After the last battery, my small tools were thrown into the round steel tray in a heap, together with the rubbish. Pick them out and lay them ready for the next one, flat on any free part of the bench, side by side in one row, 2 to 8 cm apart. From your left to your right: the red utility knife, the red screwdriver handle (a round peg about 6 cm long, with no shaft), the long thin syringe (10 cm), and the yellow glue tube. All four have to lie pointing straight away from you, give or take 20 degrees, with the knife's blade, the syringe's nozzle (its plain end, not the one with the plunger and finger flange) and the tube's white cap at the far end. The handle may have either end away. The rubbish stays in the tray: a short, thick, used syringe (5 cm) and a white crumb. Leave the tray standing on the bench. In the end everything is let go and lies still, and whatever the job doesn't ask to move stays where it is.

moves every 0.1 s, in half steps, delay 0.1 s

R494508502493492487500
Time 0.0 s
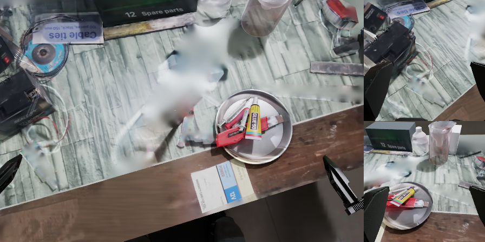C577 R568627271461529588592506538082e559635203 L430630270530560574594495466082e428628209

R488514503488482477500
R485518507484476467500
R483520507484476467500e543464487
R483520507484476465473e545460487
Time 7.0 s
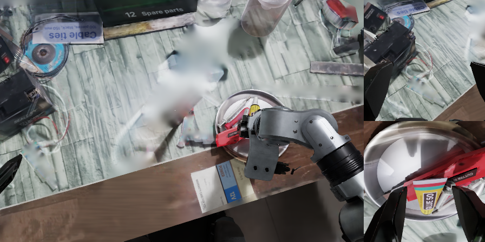C577 R538667283501599512402499517045e565610244 L430630270530560574594495466082e428628209

R501514492
R499508492498498498478
R499506492498498498478
R499506492498498498489
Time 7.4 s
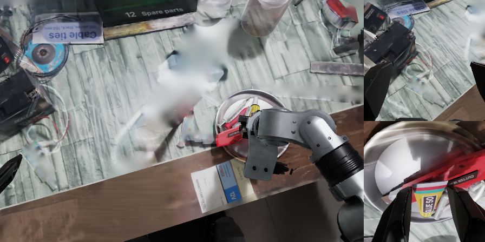C577 R538668283501599512402499517033e565611244 L430630270530560574594495466082e428628209

R500504494498498498493
R500500494498498498493
R500494494496498498493
R498474494
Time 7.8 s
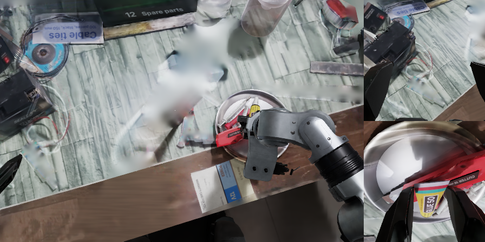C577 R539668282502599512402500517031e565610244 L430630270530560574594495466082e428628209

R496456496
R496442496
R492436495500498502490
R494458496
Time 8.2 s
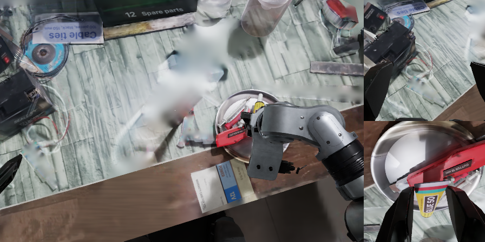C577 R539660282503599511402501517031e566607244 L430630270530560574594495466082e428628209

R492482495e506482500
R494498498500498502504e502488500
R496504496
R496506494498498502490
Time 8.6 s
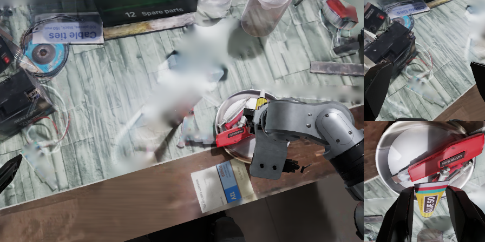C577 R539656283503599512401501517030e567604244 L430630270530560574594495466082e428628209

R498502496
R498502496498500500504
hold
R500502498500500500490
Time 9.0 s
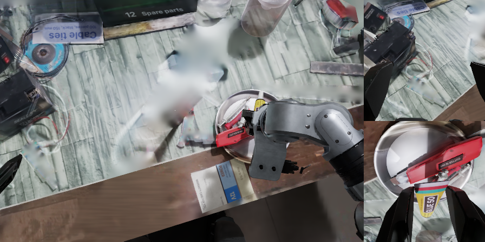C577 R538656282502599511401500517030e567604244 L430630270530560574594495466082e428628209

hold
R500500500500500500504
hold
R502500500500500500490
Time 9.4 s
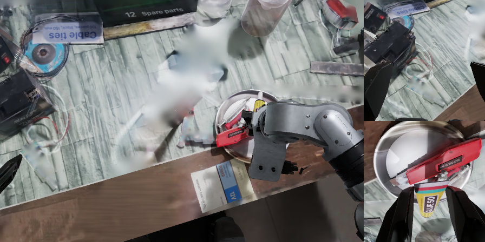C577 R538656282502599511401500516030e567604244 L430630270530560574594495466082e428628209

R502500500
R502500500500500500504
hold
R502500502500500500490
